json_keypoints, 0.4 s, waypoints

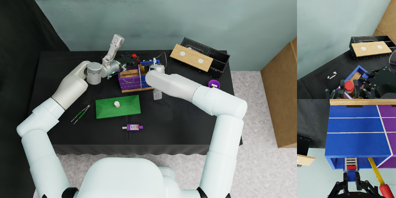R 632 -58 184, 64 8 -76, -12 99 1, 16. L 638 28 250, 61 -63 -48, -63 -75 18, 19. Camera 46 -43 1177, 37 0 -93, 0 -100 -1
{"right": {"points": [554.4, -68.0, 275.1, 633.7, -75.7, 183.6, 629.3, -40.1, 183.8]}, "left": {"points": [565.1, 103.7, 307.6, 626.2, 13.5, 253.6, 650.7, 42.6, 246.6]}}

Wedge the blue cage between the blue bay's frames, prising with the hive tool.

{"right": {"points": [554.3, -68.4, 261.9, 632.5, -68.4, 170.4, 630.1, -48.6, 170.5]}, "left": {"points": [565.3, 103.7, 307.7, 632.0, 20.4, 252.0, 644.7, 35.4, 248.3]}}
